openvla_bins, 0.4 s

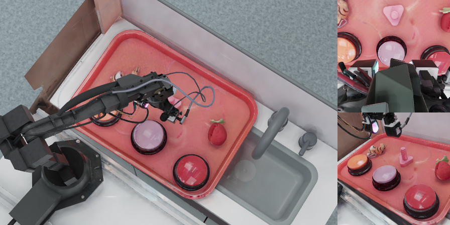R -27 -8 1233, 1 28 96, 88 46 -14, 42. Camera 1341, 0 -28 -96

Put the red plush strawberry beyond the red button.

82 122 120 128 131 143 255
